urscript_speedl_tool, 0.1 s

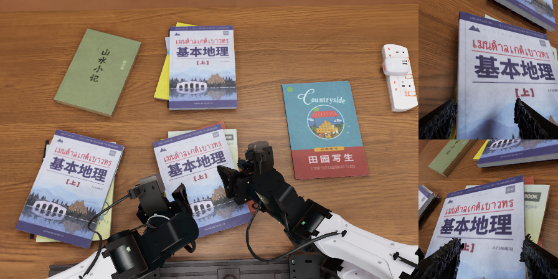R 52 803 204, -57 52 63, 81 44 38, 53. L -89 824 150, 12 63 76, 90 -39 18, 52. Camera 897, 0 95 32, 100 0 0

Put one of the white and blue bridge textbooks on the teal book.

speedl(in_tool([-0.030, 0.019, 0.029, -0.01, 0.02, 0.01]), a=5) # right
rq_move(107) # right
speedl(in_tool([-0.036, -0.022, 0.024, 0.03, 0.20, -0.04]), a=5) # left
rq_move(108) # left
